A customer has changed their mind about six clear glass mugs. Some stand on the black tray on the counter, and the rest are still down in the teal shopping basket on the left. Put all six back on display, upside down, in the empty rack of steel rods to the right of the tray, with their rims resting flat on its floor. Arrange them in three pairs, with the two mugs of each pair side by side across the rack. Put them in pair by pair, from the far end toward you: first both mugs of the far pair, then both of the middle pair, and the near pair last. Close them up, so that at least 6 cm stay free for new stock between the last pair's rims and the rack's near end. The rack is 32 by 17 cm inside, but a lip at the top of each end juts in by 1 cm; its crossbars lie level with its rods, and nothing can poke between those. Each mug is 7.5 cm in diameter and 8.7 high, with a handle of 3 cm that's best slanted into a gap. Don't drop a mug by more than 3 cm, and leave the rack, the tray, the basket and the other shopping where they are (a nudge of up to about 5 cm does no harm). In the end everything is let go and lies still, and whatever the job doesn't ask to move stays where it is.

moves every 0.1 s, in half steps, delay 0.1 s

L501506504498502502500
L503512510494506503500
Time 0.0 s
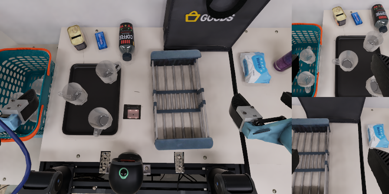C574 R565593275499569573600499503093 L421595280502568573600500498094

L508534525487516508500
L514554538480524513500
L522582553472538516500
L525598561468544517500
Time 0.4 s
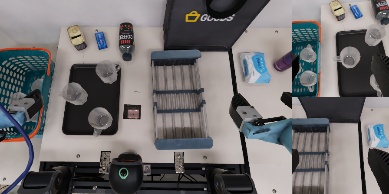C574 R565593275499569573600499503093 L423603284504575566599506487094

L525606561468550517500
L524610555468550513500
L523616547469554509500
L525622543471554506500
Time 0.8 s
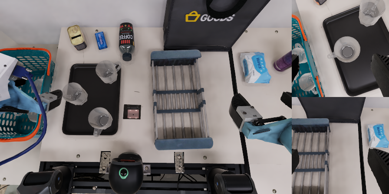C574 R565593275499569573600499503093 L426619292512587548592509461094

L523610533476550502500
L520598525480544499500
L514568516487530496500
L512546510492520497500
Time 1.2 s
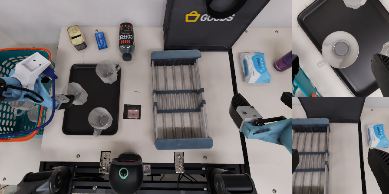C574 R565593275499569573600499503093 L429637297521593530577503437094

L507522507497510496500
L505512503
L505506503
L505506503
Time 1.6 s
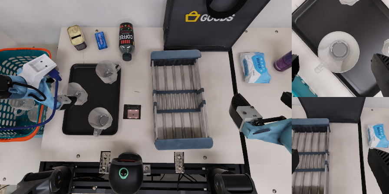C574 R565593275499569573600499503093 L430641297524593527573501432094

L505504503
L504504501
L504504501
hold
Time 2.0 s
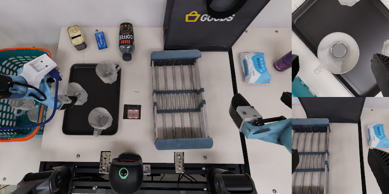C574 R565593275499569573600499503093 L430641298524593527573500432094

hold
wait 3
L500506502
L502512502
L509530507
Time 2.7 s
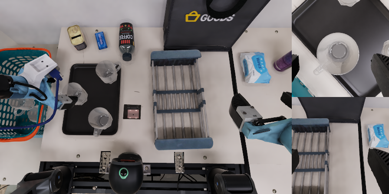C574 R565593275499569573600499503093 L430642298525593526573500432094

L514546510500504500500
L514556510
L511558508
L509554507
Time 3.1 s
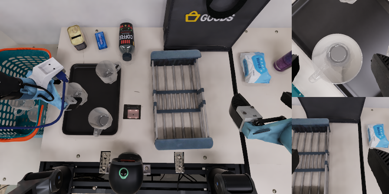C574 R565593275499569573600499503093 L431651299525593525573499432094

L507550505
L505534503
L504522501
L504508501500502502460
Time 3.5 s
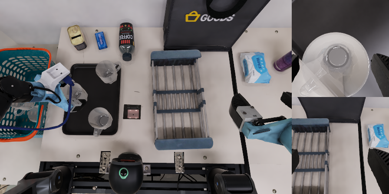C574 R565593275499569573600499503093 L432658299525593526573499432094

L504502501500502502460
L504500499500502500460
L502500500500502500460
L502500500500502500460
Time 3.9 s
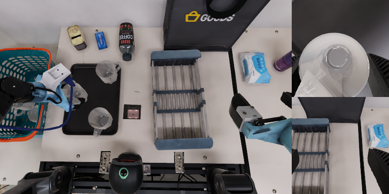C574 R565593275499569573600499503093 L432658299525593526573500432074

L502500500500502500460
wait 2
R496500501 L502494500
R492500501500498502500 L502486502
R480502503501496510500 L502462502502500500490
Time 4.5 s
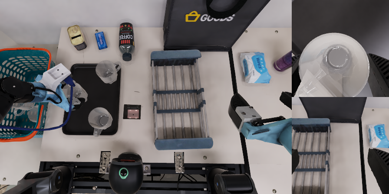C574 R564593275498569572600500504093 L432658299525593526573500431074

R470504502500494514500 L503440504504500501490
R450502505501488522500 L503400510512496500490
R438498507504484526500 L504366512520492501490
R428494509507482531500 L522352515523486491490
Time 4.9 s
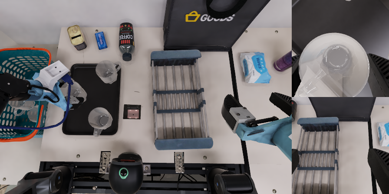C574 R558595275489569571599508507093 L433651299525593526573499431074

R422488507507482535500 L540354512524482482490
R416478506508482541500 L572374512517476465490
R412470505509482545500 L599388512511472450490
R417464502511482547500 L613398512503470439490
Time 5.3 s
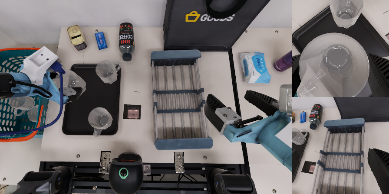C574 R546594275468564570594528517093 L440632301531588536579497438074

R424458503511484545500 L617402511500472433490
R432452502513486545500 L616396507496472430490
R437448501512488543500 L616388505493472428490
R441442501511490547500 L611378502489474427490
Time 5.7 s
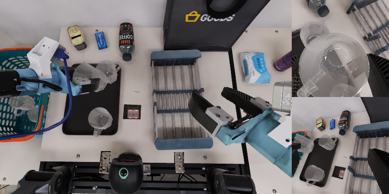C574 R533589276447550568582550527093 L459622301553576537581467452074

R448434502511492549500 L609372498487474427490
R456430502513492549500 L602368493481478426490
R466430503513494547500 L595368488477480427490
R476426504513496549500 L584368482475482429490
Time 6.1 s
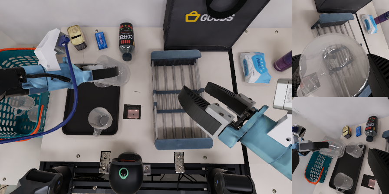C574 R525580276433531567565569533093 L477609300573557537568433469074

R482422503512498551500 L576372479474486433490
R490424503511500549500 L569368476470488434490
R498426502511500547500 L564364470466490432490
R507434503510502541500 L558360467461494431490
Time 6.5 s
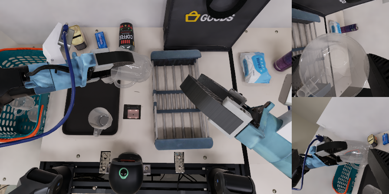C574 R521569276426509566543582537093 L491595297586537534543410490074

R511440504510502537500 L553360462460496431490
R510450502509504531500 L545362461460500433490
R512460502508504525500 L539366460458502435490
R510472502507504517500 L527378462464504445490
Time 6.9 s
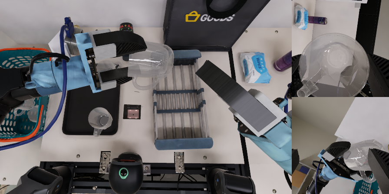C574 R523560278427490568525588540093 L502578292595513529508402518074

R506482499506502511500 L517388465467504452490
R504488497505500505500 L508410471479504465490
R501492496 L502426475488502473490
R497494494 L497440480497502482490
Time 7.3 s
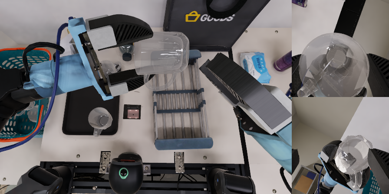C574 R523558278428486568521589540093 L506569289596501527492407535074

R497496494 L493448483502500486490
R497498494 L491452483504500489490
R497498494 L492454485505500491490
R497498496 L491456483507500491490
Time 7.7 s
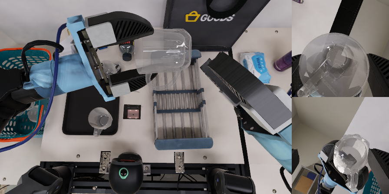C574 R524558278428485568521589541093 L506568289596499527489408537074

L491456483507500491490
L494462485507500493490
L496472488505502495490
L499486494
